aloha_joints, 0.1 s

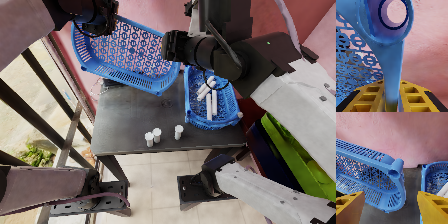R joints 23 50 58 -34 10 17, 287 -92 277, 88 20 -43, 13 -97 -19, 65. L joints -12 75 79 -30 3 -78, 396 91 311, 87 -23 -43, 36 -30 88, 10. Camera -88 -10 494, 60 -9 -80, -9 -99 5
[-0.210, 1.301, 1.370, -0.520, 0.059, -1.356, 0.11, 0.395, 0.878, 1.020, -0.596, 0.167, 0.290, 0.69]

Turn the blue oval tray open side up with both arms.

[-0.223, 1.305, 1.395, -0.525, 0.026, -1.426, 0.00, 0.459, 0.877, 0.821, -0.346, 0.465, 0.055, 0.70]
